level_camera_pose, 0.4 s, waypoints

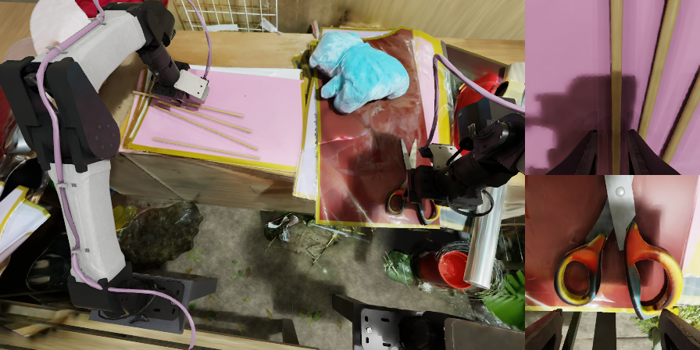R 314 516 142, 0 100 -1, 99 0 -16, 61. L -253 534 447, 2 100 8, -29 8 -95, 20. Camera 585, -5 93 37, 100 6 0
R578629286500600499599500484061 L437633362502600508471508405020

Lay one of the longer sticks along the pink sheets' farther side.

R579636285500600499599500484060 L436639361502600508471509405019
